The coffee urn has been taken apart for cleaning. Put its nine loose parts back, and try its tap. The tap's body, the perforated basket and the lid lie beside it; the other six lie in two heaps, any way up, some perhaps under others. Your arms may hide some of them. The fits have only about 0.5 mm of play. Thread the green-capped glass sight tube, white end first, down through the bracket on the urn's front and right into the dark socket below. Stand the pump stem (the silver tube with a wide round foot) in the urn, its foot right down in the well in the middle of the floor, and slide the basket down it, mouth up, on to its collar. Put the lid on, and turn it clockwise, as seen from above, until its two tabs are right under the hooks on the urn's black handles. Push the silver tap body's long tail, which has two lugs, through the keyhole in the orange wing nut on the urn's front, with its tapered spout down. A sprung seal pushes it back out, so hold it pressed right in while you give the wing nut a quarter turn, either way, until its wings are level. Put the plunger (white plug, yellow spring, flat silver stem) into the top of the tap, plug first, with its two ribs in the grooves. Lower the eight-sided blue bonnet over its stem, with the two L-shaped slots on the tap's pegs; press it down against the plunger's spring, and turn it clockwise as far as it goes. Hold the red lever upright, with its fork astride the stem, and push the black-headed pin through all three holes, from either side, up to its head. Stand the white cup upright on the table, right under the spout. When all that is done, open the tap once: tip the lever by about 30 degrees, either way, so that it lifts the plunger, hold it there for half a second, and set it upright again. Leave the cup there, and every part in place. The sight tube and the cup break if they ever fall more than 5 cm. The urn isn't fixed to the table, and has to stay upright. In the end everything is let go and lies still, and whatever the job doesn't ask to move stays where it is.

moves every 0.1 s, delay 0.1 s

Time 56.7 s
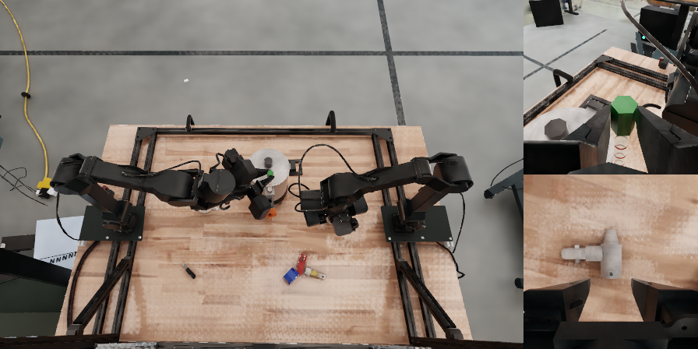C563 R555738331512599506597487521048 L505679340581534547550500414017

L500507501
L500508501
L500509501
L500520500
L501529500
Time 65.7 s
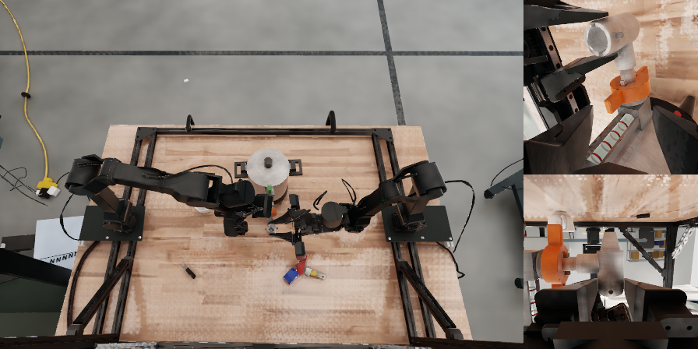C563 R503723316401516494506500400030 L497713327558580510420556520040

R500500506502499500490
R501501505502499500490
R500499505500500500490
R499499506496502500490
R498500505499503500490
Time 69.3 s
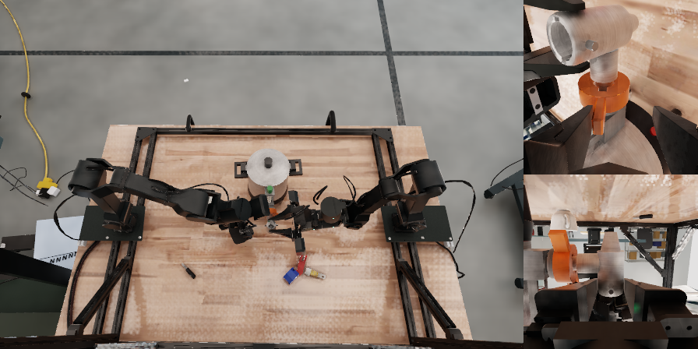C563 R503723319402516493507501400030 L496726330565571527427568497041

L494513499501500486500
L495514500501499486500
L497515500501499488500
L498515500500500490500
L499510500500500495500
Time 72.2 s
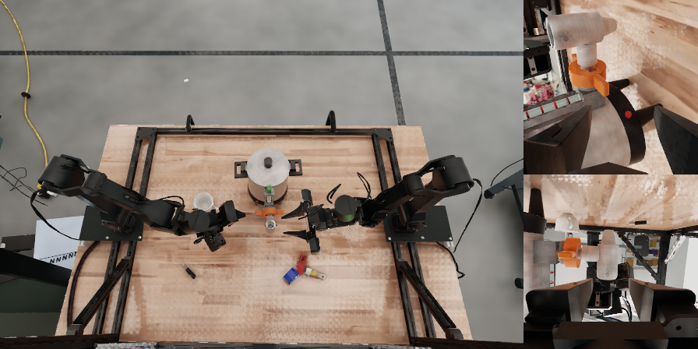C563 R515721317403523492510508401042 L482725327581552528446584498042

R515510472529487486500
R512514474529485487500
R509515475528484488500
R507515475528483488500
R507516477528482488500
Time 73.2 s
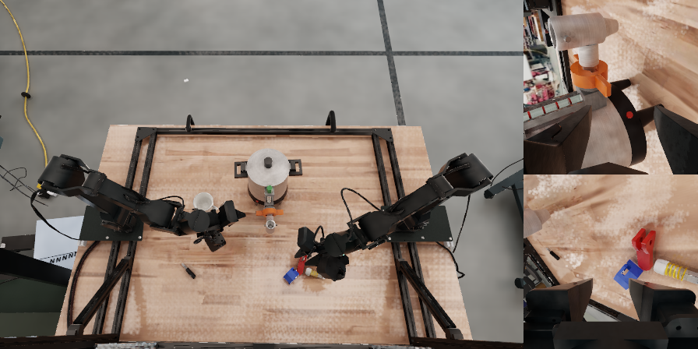C563 R527735294432572485572562469042 L483725326581552528447585498042

R518508484523476490500
R519507486523476490500
R520505488523475490500
R520503489522474491500
R521502491521473491500
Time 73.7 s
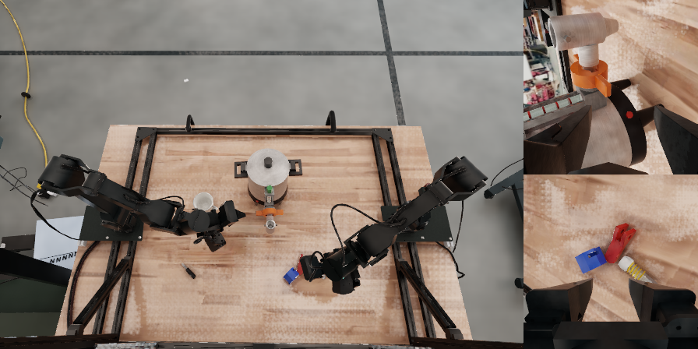C563 R537738287452587491584548526042 L483725326581552528447585498042

R520501492521473490500
R518500494520473490500
R517500495520473490500
R513501497519472490494
R509502498519472490494
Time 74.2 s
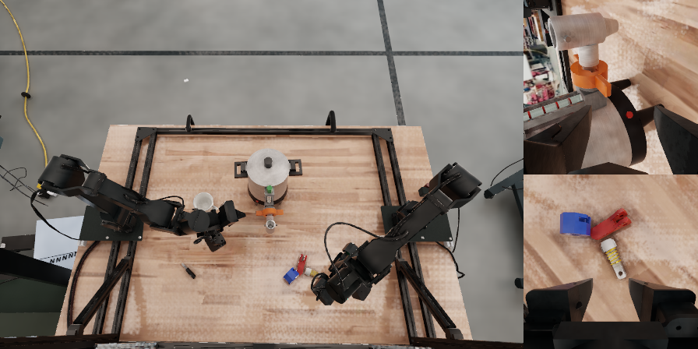C563 R546738284470595504564517575041 L483725326581552528447585498042

R505505500517471488490
R501506501517472488494
R500504501510483492500
R500501499503494497500
hold
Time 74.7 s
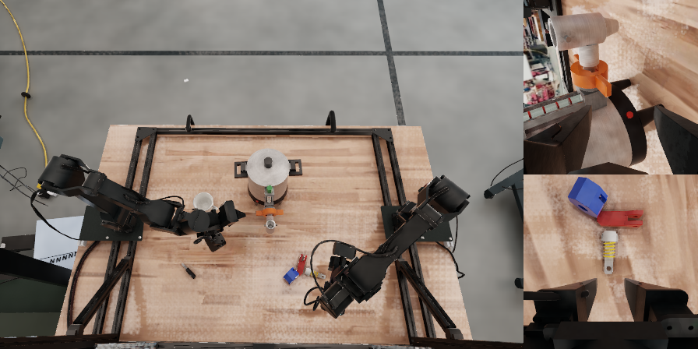C563 R548739285483597518529488595031 L483725326581552528447585498042

hold
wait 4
R500507502491502503500
R499513504483503505500
R497520503485502504500
R495522501491501502500
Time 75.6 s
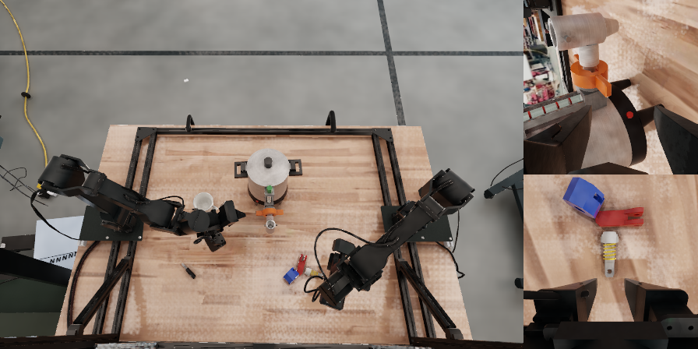C563 R547743286479598505533502594031 L483725326581552528447585498042

R495521500496501501500
R496517500
R498511499
R499506499
R499503500501499500469
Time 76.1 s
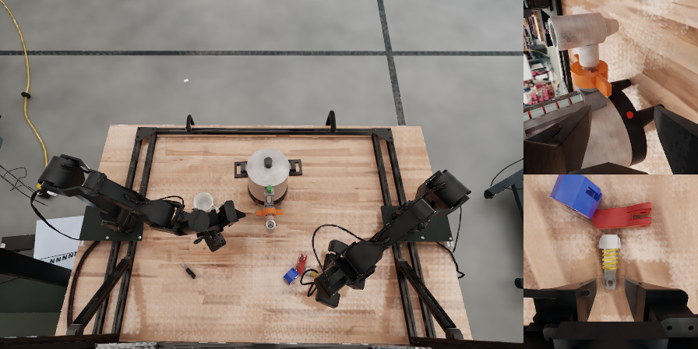C563 R546751286478598499534508594031 L483725326581552528447585498042

R500501500500499500469
R500500500500500500481
R500500500500500500487
R500500500500500500487
R500500500500500500487
R500496500
R501492500
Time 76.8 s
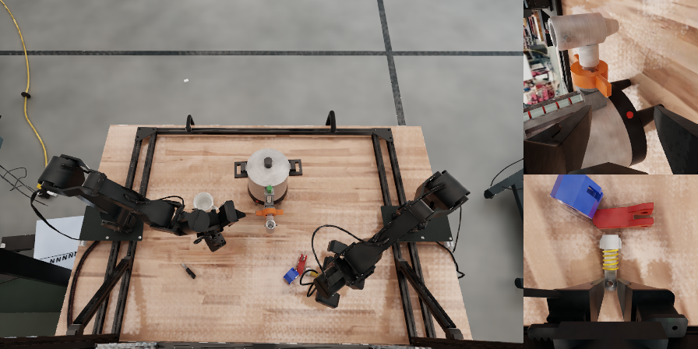C563 R546752286478598499533508594014 L483725326581552528447585498042

R500483500
R501477500
R502473501
R502471501
R501482501
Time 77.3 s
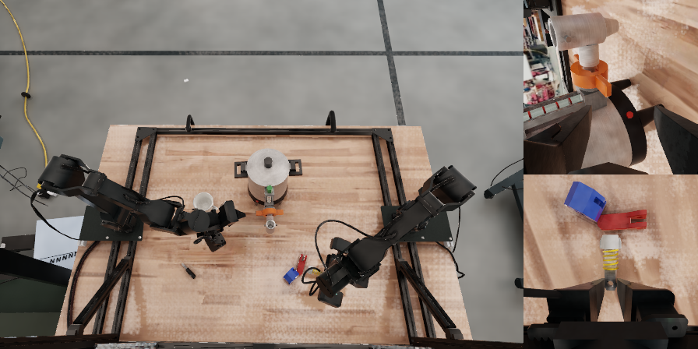C563 R546742286478598499533508594014 L483725326581552528447585498042

R500493500
hold
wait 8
R486485500495512505490
R472470500489525510490
R469461502485531512490
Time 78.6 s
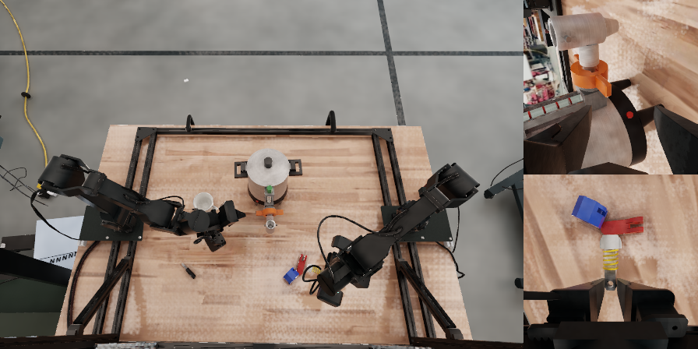C563 R543735286474596498542513590014 L483725326581552528447585498042

R472460505484530512490
R474461507483529512490
R474461508481529512490
R475463509480528512490
R476465510480528511490
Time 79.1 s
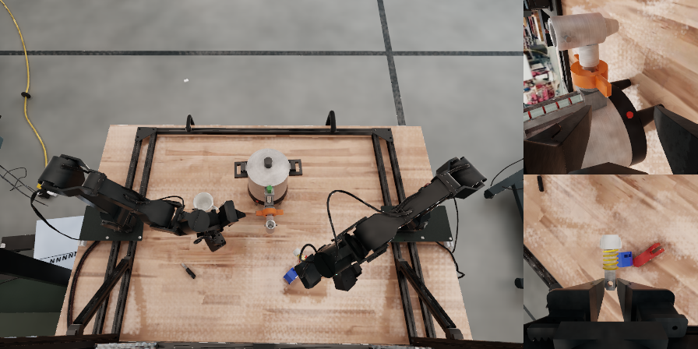C563 R528716288450586492574547549014 L483725326581552528447585498042

R477467511479527511490
R477469511479526512490
R478473512478526512490
R478475513477526511490
R479479513476525511490
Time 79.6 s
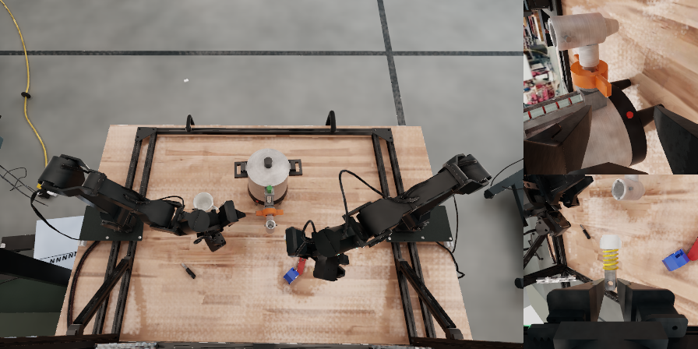C563 R516701293430571493571570491014 L483725326581552528447585498042

R480482514477524512490
R481487514476523513490
R482492515475523513490
R483499516474522513490
R484503517474521513490
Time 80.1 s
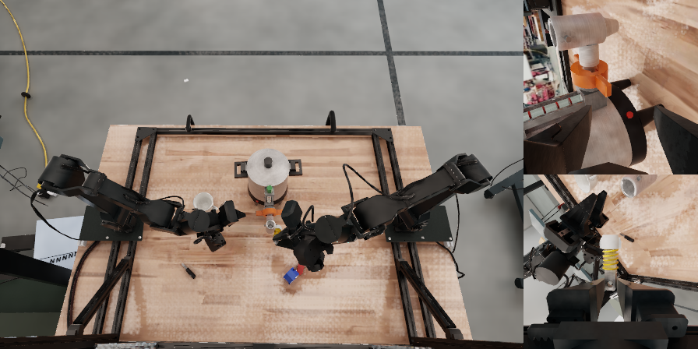C563 R506694300414552501540567437014 L483725326581552528447585498042

R488508519474519514490
R491510520473518515490
R497511521472516516490
R500509523472515516490
R505509523472513516490
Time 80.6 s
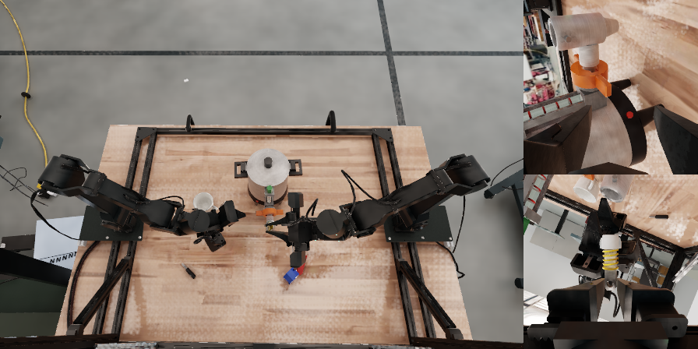C563 R501698310406531513499535406014 L483725326581552528447585498042

R508508523473512517490
R506515516482508512490
R504520509489505507490
R502513503496502502490
R501504501
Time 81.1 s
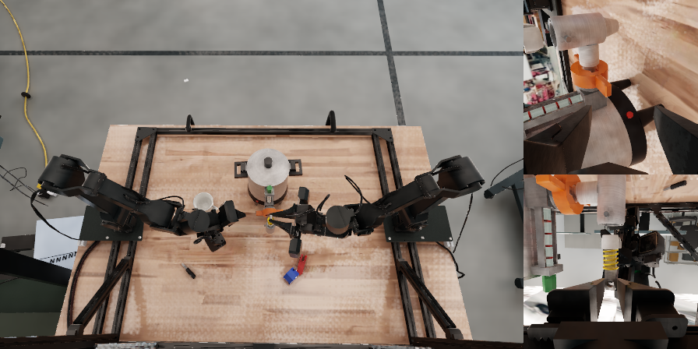C563 R504704319404516521479501402014 L483725326581552528447585498042

hold
hold
hold
R500502500
R500505499
R500508499
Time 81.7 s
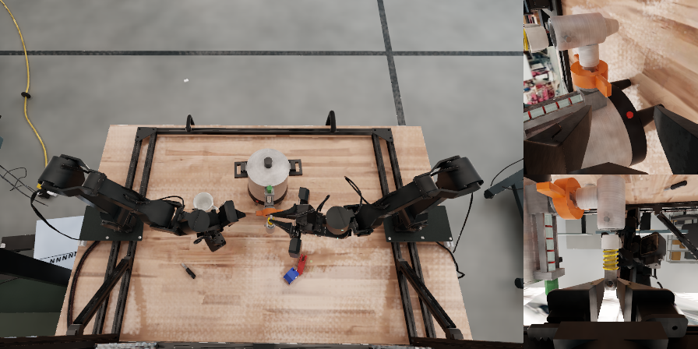C563 R504705319404517521478500402014 L483725326581552528447585498042

R500509499
R500511500
R499512500
R499515501
R500517500
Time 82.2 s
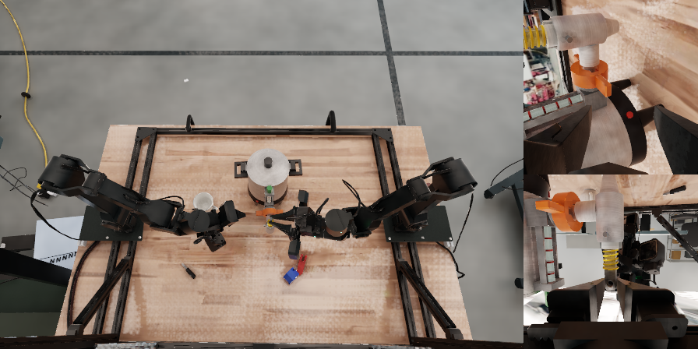C563 R503708319403515521478499402014 L483725326581552528447585498042

R501518500
R501517500
R501514501
R501506500
R500502500
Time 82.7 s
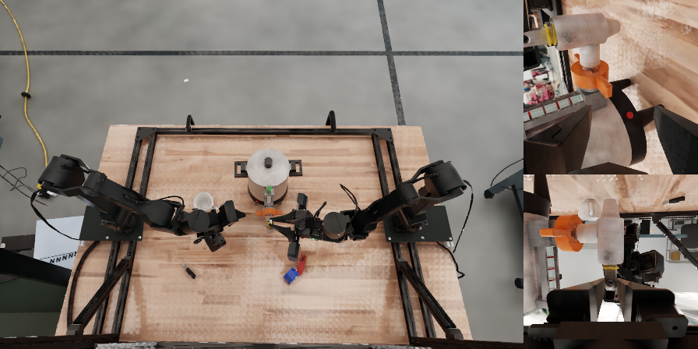C563 R503714319404516521478500402014 L483725326581552528447585498042

R500502500
hold
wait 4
R500501500500500500514 L491505524502499509504
R500501499500499501512 L482510548504499518500
R501501500500500500510 L470512555502499522505
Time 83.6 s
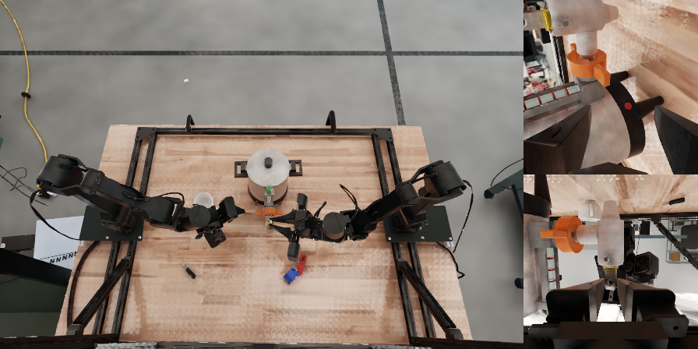C563 R504715319404517521478500402019 L480726333577557530441581497044

R500498500 L463510549499500521500
R499499500 L453506538492499518506
R500500500 L446503530488499516505
L442501522483498513507
L440500517479497511505
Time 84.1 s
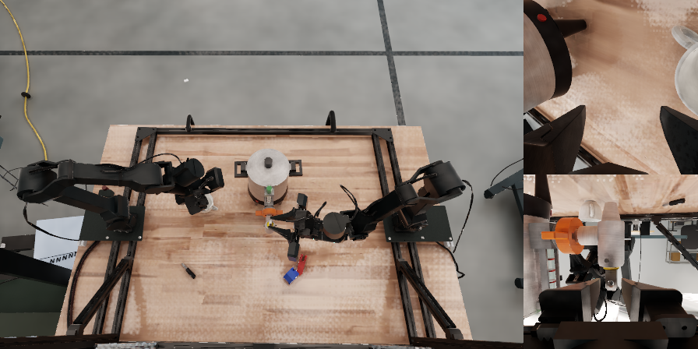C563 R504715319404516521478500402024 L458729353553582523418556488052

L442498509474496508508
L444498503470494505506
R506500498 L459499495469492499509
R512499497 L473500490468490495506
R527497494 L493505490469489492508
